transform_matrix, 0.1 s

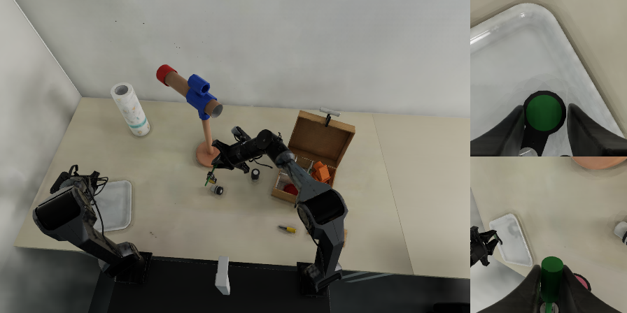R 329 42 192, -1 72 -69, -22 -68 -70, 15. L 231 533 51, 16 36 -92, 96 -28 5, 35. Camera -97 -41 1021, 48 2 -88, 6 -100 1
right matrix: 0.975 -0.224 -0.011 0.329 -0.147 -0.675 0.723 0.042 -0.169 -0.703 -0.691 0.192; gripper: 0.015
left matrix: 0.243 0.957 0.157 0.231 0.890 -0.284 0.357 0.533 0.387 0.053 -0.921 0.051; gripper: 0.035

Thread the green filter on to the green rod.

right matrix: 0.966 -0.258 0.028 0.334 -0.197 -0.655 0.729 0.039 -0.170 -0.710 -0.684 0.209; gripper: 0.000
left matrix: 0.152 0.972 0.179 0.236 0.939 -0.199 0.282 0.498 0.309 0.126 -0.943 0.059; gripper: 0.001
